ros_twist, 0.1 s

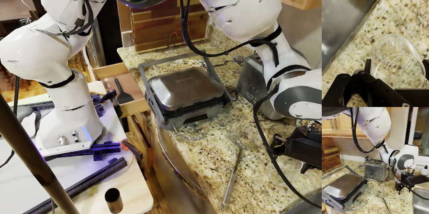R 527 -418 108, 0 0 -100, -63 78 0, 74. Camera 38 -569 664, 31 67 -68, 91 -42 0

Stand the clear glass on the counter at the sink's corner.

twist: {linear: {x: -0.132, y: -0.057, z: 0.002}, angular: {x: 0.00, y: 0.00, z: 0.00}}
gripper: {position: 0.034}
